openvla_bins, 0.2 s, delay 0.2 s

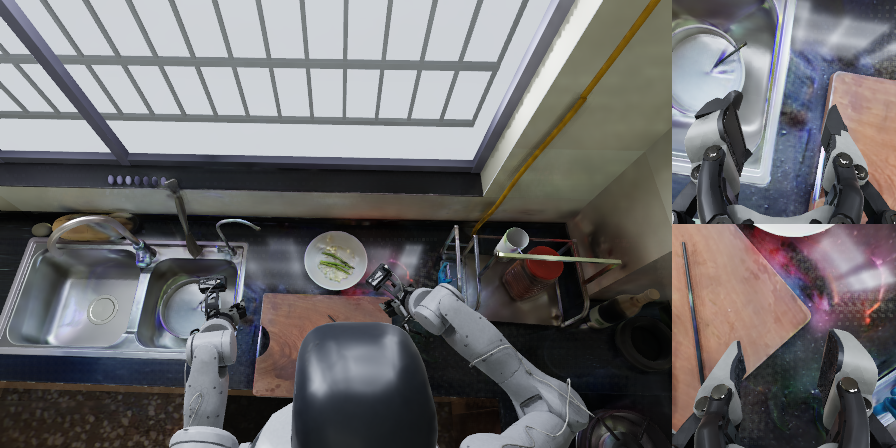R 150 208 1191, -36 7 93, 68 -66 31, 59. L -298 226 1201, -8 -24 97, 99 -11 5, 59. Camera 1516, -1 -44 -90

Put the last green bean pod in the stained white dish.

128 128 128 128 128 128 127 128 128 128 128 128 128 127
